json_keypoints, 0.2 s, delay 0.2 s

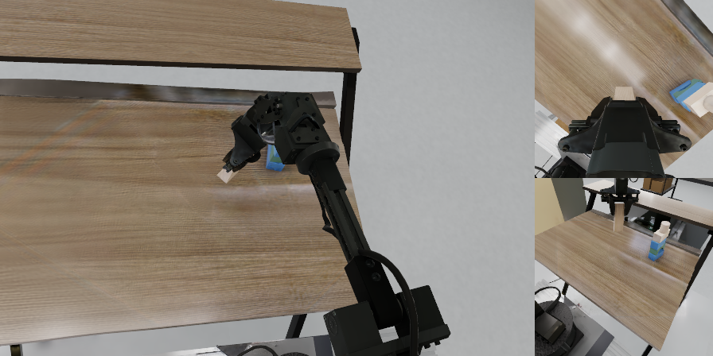R 316 63 185, 13 14 -98, 69 -73 -1, 28. Camera -2 249 797, 40 -31 -86, -13 -95 28
{"arm": {"points": [300.3, 45.7, 302.6, 299.6, 80.1, 185.2, 332.5, 45.2, 184.6]}}

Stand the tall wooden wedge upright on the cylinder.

{"arm": {"points": [331.8, 0.7, 330.0, 343.6, 28.2, 212.5, 361.0, -2.0, 212.4]}}
